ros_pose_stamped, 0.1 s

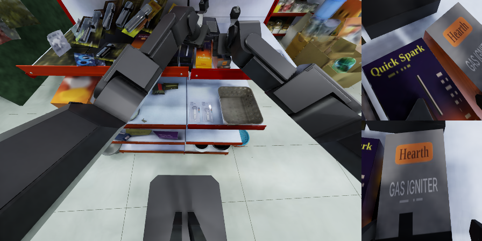R 731 -156 370, 71 1 -70, 2 -100 0, 76. L 763 -63 379, 49 -50 -71, -61 -78 12, 0. Base. Camera 216 26 656, 50 1 -87, 1 -100 -1
right_pose: {position: {x: 0.7305, y: -0.1559, z: 0.3695}, orientation: {x: -0.922, y: -0.009, z: -0.387, w: 0.002}}
right_gripper: {position: 0.0762}
left_pose: {position: {x: 0.7631, y: -0.0626, z: 0.3789}, orientation: {x: 0.881, y: -0.280, z: 0.337, w: 0.178}}
left_gripper: {position: 0.0000}
base: {forward: 0.0000, left: 0.0000, turn_left: 0.000}

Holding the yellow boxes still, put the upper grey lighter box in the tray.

right_pose: {position: {x: 0.7304, y: -0.1569, z: 0.3665}, orientation: {x: -0.923, y: -0.008, z: -0.385, w: 0.001}}
right_gripper: {position: 0.0760}
left_pose: {position: {x: 0.7632, y: -0.0626, z: 0.3790}, orientation: {x: 0.881, y: -0.280, z: 0.337, w: 0.178}}
